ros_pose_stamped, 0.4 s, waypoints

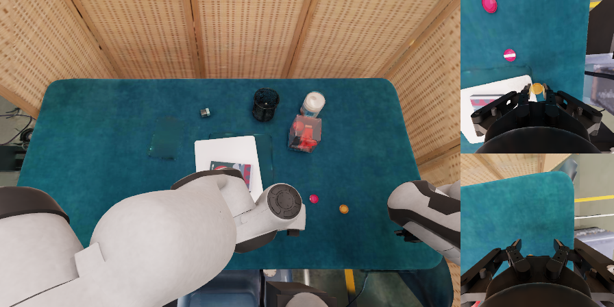R 281 -504 105, 0 0 -100, -100 9 0, 74. L 264 -115 47, 1 3 -100, -100 8 -1, 27. Camera 159 -22 860, 37 1 -93, 4 -100 0
right_pose: {position: {x: 0.2813, y: -0.5043, z: 0.1053}, orientation: {x: -0.675, y: 0.738, z: 0.001, w: 0.000}}
right_gripper: {position: 0.0740}
left_pose: {position: {x: 0.2645, y: -0.1145, z: 0.0474}, orientation: {x: -0.677, y: 0.735, z: 0.006, w: 0.014}}
left_gripper: {position: 0.0271}

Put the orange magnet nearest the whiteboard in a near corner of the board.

right_pose: {position: {x: 0.2811, y: -0.5039, z: 0.1055}, orientation: {x: -0.675, y: 0.738, z: 0.001, w: 0.000}}
right_gripper: {position: 0.0743}
left_pose: {position: {x: 0.2892, y: -0.0031, z: 0.0512}, orientation: {x: -0.675, y: 0.737, z: 0.003, w: 0.002}}
left_gripper: {position: 0.0002}
